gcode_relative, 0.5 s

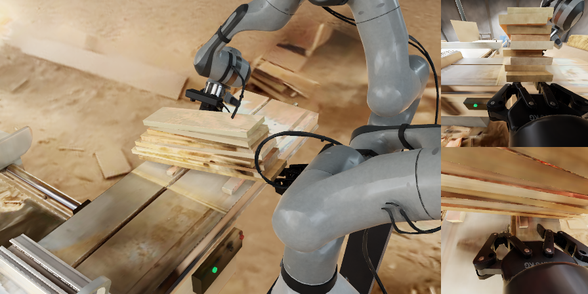R 539 -70 21, -2 63 -78, 100 2 -1, 72. L 222 2 93, 97 1 -24, 1 -100 0, 39. Camera -166 848 866, 45 -67 -59, -83 -56 0

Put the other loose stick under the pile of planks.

T1 G91 G1 X-37.1 Y-86.6 Z52.4 A-0.1 B-0.2 C0.2 S87.6
T2 G91 G1 X-7.6 Y0.2 Z-38.0 A0.0 B0.0 C0.0 S38.9
